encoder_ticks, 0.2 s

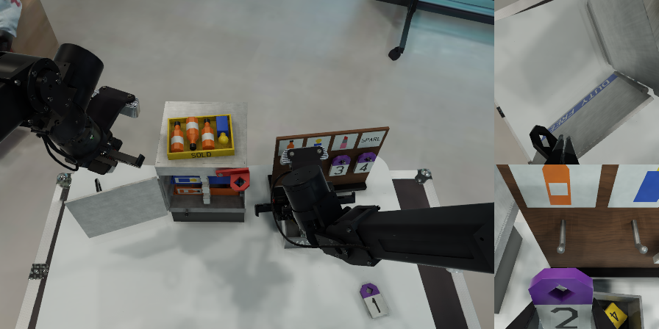R joints 35 97 41 14 24 20, 372 -121 121, 76 6 -64, 8 -100 -1, 34. L joints -16 99 88 -63 0 8, 369 200 220, 21 -9 -97, -40 -92 0, 0. Camera -28 -5 780, 57 -3 -82, -4 -100 1
2445,3149,2517,2208,2321,2281,34,1870,3174,3049,1333,2052,2144,0

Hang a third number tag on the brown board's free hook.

2398,3118,2481,2232,2270,2238,1,1870,3174,3049,1333,2052,2144,0
